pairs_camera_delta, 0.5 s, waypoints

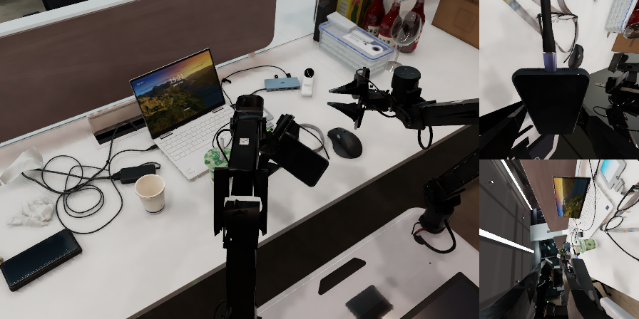R 247 -164 1105, -98 -9 18, 2 83 56, 34. L 122 -18 1067, 58 21 79, 53 -84 -16, 80. Camera 929, 0 -68 -73

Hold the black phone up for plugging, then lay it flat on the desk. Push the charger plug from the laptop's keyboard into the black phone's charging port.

R: position x=+0 y=-1 z=+0 rotation rx=+0.1 ry=-0.1 rz=-0.1 grip=+1 | L: position x=-7 y=+62 z=+52 rotation rx=-24.4 ry=-13.2 rz=+22.0 grip=-41
